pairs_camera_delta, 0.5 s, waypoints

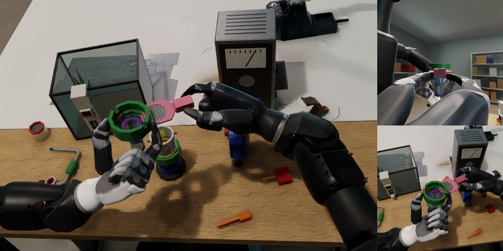R -8 -32 624, -85 -1 -52, -36 -71 61, 17, tips -19 79 180, -21 124 188, -26 87 129, -44 91 126, -64 96 121. L -92 0 600, 0 -92 -38, 99 6 -14, 61, tips 9 84 159, 9 170 163, 19 114 109, 37 109 105, 54 114 103. Camera 710, -14 -63 -76

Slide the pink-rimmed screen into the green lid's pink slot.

R: position x=-10 y=+3 z=-4 rotation rx=+0.8 ry=+0.9 rz=-1.3 grip=-17 index index_x=+0 index_y=+0 index_z=+0 | L: position x=-2 y=-2 z=+2 rotation rx=+0.0 ry=-0.3 rz=-0.6 grip=-44 thumb thumb_x=+0 thumb_y=+0 thumb_z=+0 ring ring_x=+0 ring_y=+0 ring_z=+0
